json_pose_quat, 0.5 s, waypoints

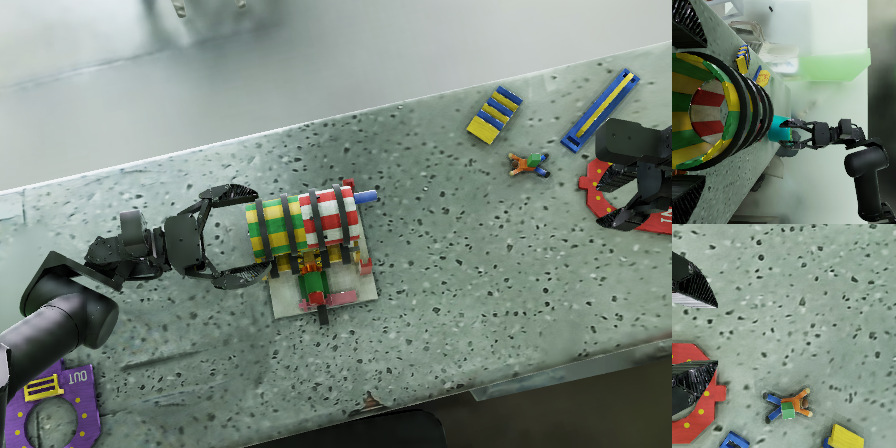R 402 -478 119, 5 19 -98, 95 -30 -1, 47. L 454 35 109, 4 -100 -1, -100 -4 -1, 103. Camera 148 -13 1018, 31 -5 -95, -17 -99 0
{"right": {"position": [0.402, -0.478, 0.119], "rotation": [0.061, -0.803, -0.588, -0.077], "gripper": 0.047}, "left": {"position": [0.454, 0.035, 0.109], "rotation": [0.485, 0.508, -0.498, 0.509], "gripper": 0.103}}

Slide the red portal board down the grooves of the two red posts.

{"right": {"position": [0.402, -0.491, 0.111], "rotation": [0.052, -0.804, -0.589, -0.065], "gripper": 0.046}, "left": {"position": [0.453, 0.064, 0.111], "gripper": 0.105}}
